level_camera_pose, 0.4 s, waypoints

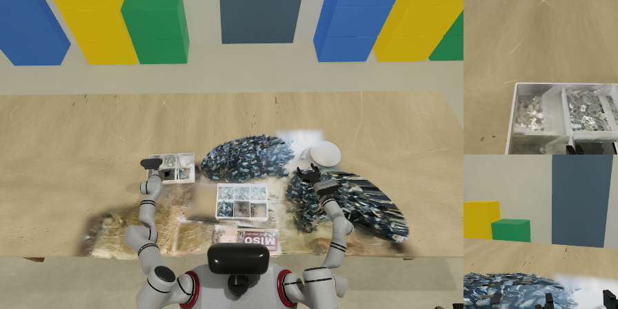R 333 1136 625, -27 25 93, 96 -3 29, 63. L -383 1287 692, -9 76 64, 100 5 9, 2. Camera 1317, -1 85 53, 100 1 0
R583784406473525593596497529063 L404822423491576564600505509002

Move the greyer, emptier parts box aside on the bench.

R583784406473525593596497529026 L405822423491577563600504508026
